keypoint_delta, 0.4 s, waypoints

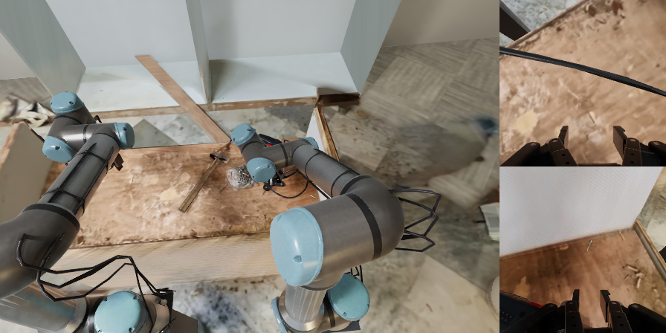R 124 929 535, 49 87 -4, -16 4 -99, 31. L -516 853 564, 1 100 -1, -89 1 46, 62. Camera 1027, 0 84 54, 100 0 0

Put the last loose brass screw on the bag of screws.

R578570472540469504555464512 L500500500496500502504500498
